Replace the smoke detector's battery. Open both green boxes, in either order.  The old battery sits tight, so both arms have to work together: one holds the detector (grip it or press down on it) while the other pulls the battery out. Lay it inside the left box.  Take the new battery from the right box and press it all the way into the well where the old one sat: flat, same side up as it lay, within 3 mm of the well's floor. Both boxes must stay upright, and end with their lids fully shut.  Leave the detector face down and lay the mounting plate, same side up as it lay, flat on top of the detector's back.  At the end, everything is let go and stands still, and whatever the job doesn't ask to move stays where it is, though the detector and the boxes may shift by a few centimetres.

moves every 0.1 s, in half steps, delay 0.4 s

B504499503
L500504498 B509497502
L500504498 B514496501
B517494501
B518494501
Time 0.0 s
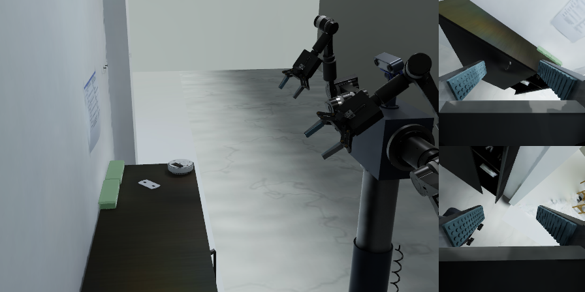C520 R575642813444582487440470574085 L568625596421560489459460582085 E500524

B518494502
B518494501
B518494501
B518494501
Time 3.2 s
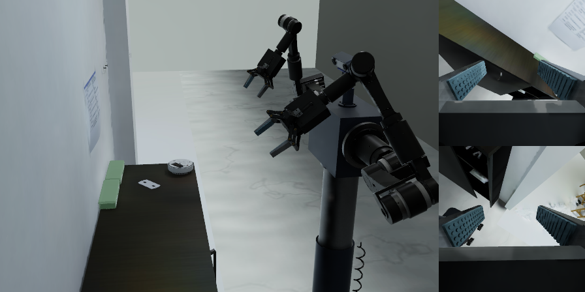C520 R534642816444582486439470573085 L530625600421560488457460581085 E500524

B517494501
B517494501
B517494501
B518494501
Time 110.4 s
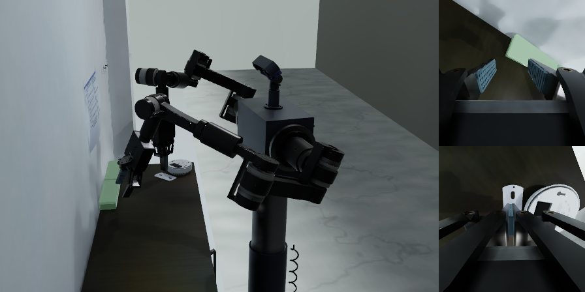C520 R448688705499600501559500581000 L420679640459589518453462580057 E500540

R500506500
R500506500
R500506500
R498506499
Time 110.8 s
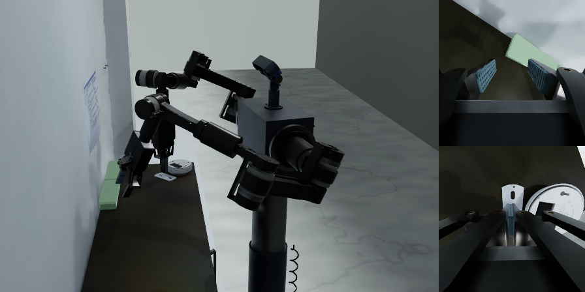C520 R448689705499600501559500581000 L420679640459589518453462580057 E500540

R498506499
R500506500
R500504500
R500504500
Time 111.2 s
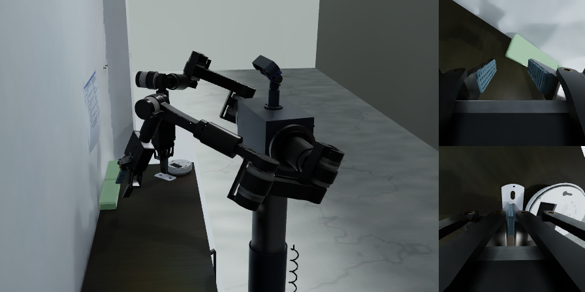C520 R448691705499600501559500581000 L420679640459589518453462580057 E500540

R500506500
R500506500
R500504500
R500504500
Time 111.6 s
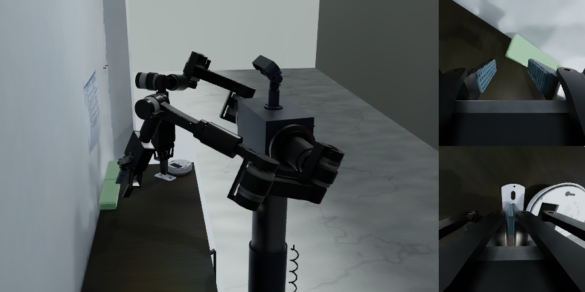C520 R448692705499600501559500581000 L420679640459589518453462580057 E500540

hold
hold
hold
hold
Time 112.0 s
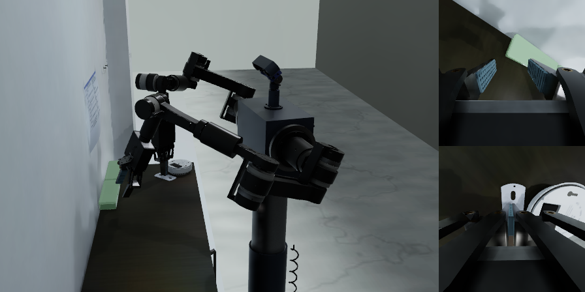C520 R448693705499600501559500581000 L420679640459589518453462580057 E500540

hold
R500504500
R500506500
R500504500
R500504500
R498506499
R500506500
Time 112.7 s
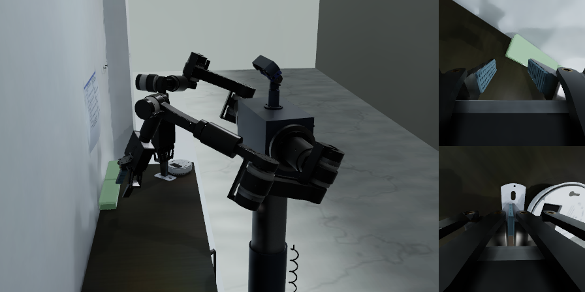C520 R448693705499600501559500581000 L420679640459589518453462580057 E500540

R500504500
R500504500
R500504500
R500504500
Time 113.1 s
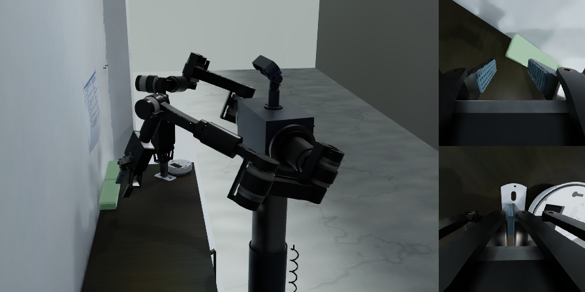C520 R448694705499600501559500581000 L420679640459589518453462580057 E500540

R500500500
hold
hold
hold
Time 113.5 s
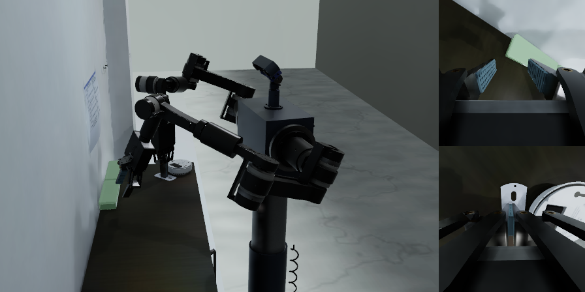C520 R448695705499600500559500581000 L420679640459589518453462580057 E500540

R495500494
R490500491
R486502485
R482502482
R489500488
R491500489
R488500486
R492488491
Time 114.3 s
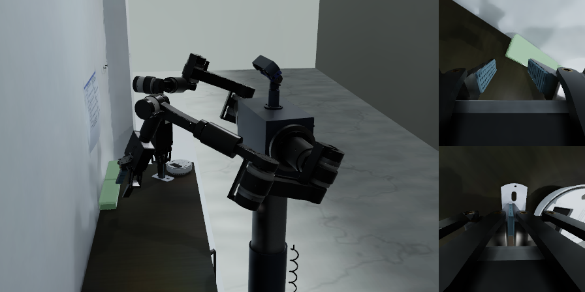C520 R445695702499600500559500580000 L420679640459589518453462580057 E500540

R499476498
R502470501500500500528
R502466501500500500528
R501466502500500500540
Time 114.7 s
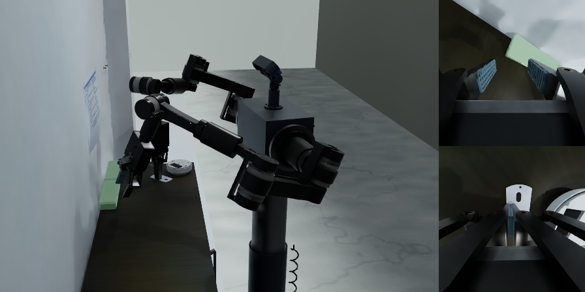C520 R442694700499600500559500580000 L420679640459589518453462580057 E500540

R505468504500500500533
R504482501500500500524
R500496500500500500510
hold
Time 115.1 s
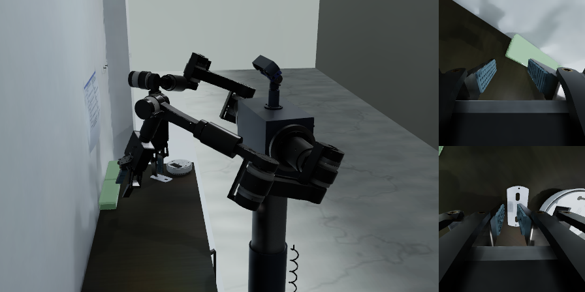C520 R442688700499600500560500580032 L420679640459589518453462580057 E500540

hold
hold
R499502510
R494506519500498500500
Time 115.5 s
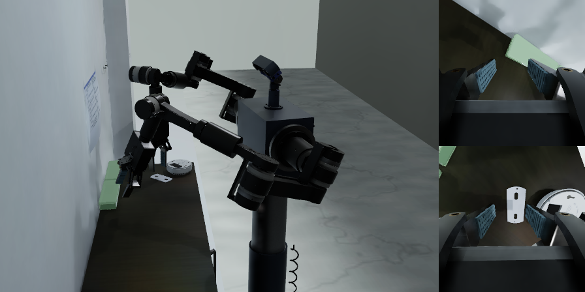C520 R443685701499600500560501580054 L420679640459589518453462580057 E500540

R491506522
R494506521499498502500
R495506517
R497502510
R497508503
R500514500
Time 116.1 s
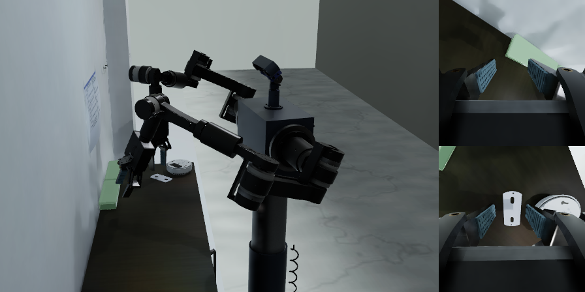C520 R442685704498600500559501581054 L420679640459589518453462580057 E500540

R500514500
R500512500
R500510500
R500510500
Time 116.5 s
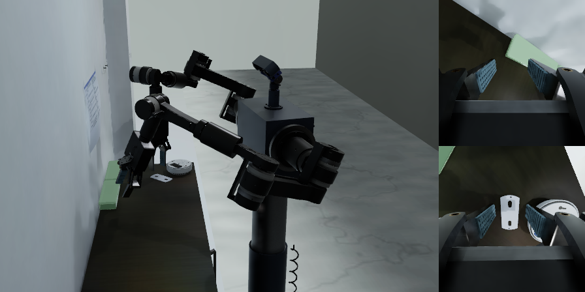C520 R441687706498600500558501581054 L420679640459589518453462580057 E500540

R498510499
R498508499
R500504500
R500506500
